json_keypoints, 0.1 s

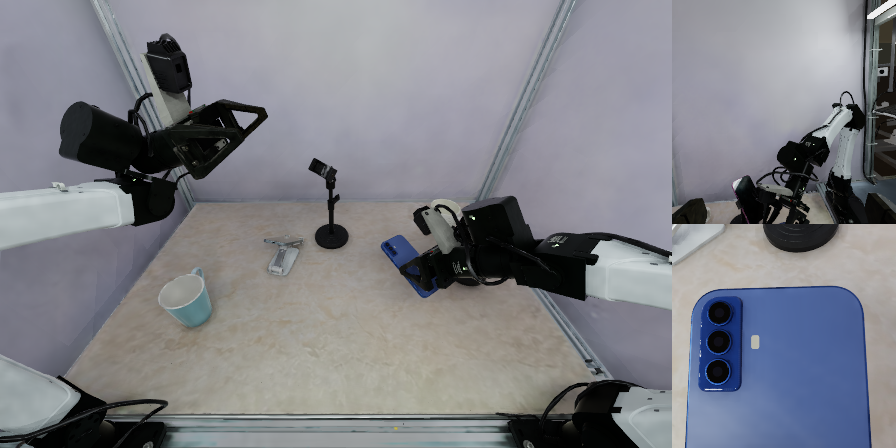R 278 -170 164, 53 55 -64, 61 -78 -15, 72. L 274 125 460, -10 -95 28, -99 10 0, 91. Camera -84 1 575, 77 0 -64, 0 -100 0
{"right": {"points": [214.3, -235.2, 241.8, 250.3, -134.0, 171.4, 306.3, -205.0, 157.5]}, "left": {"points": [285.4, 239.8, 426.7, 218.3, 130.9, 460.3, 328.8, 119.5, 460.4]}}

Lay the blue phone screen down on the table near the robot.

{"right": {"points": [235.4, -200.8, 249.0, 284.0, -108.8, 179.2, 326.6, -166.5, 170.2]}, "left": {"points": [285.2, 239.8, 426.7, 218.0, 131.0, 460.5, 329.0, 119.6, 460.7]}}
